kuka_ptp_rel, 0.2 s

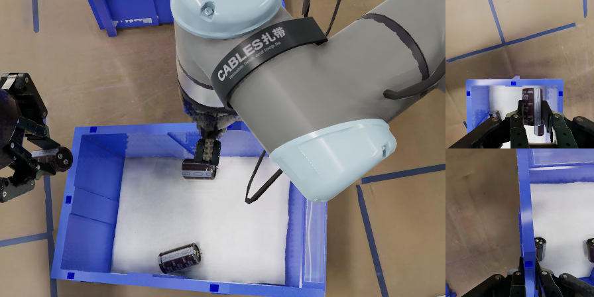R joints 116 -88 112 -116 -88 134, 375 -28 180, 2 6 -100, -96 30 0, 13. L joints -94 -76 -119 -76 80 -80, 361 166 227, -2 -17 -98, 97 -25 2, 27. Camera 163 -6 775, 30 -5 -95, -18 -98 0

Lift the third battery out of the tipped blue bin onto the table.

R: PTP_REL {A1 -3.39, A2 -2.60, A3 5.58, A4 -5.53, A5 3.73, A6 -3.08}
R: GRIP(0.0)
L: PTP_REL {A1 -2.75, A2 -3.01, A3 -4.49, A4 8.68, A5 10.43, A6 -2.35}
L: GRIP(0.0)
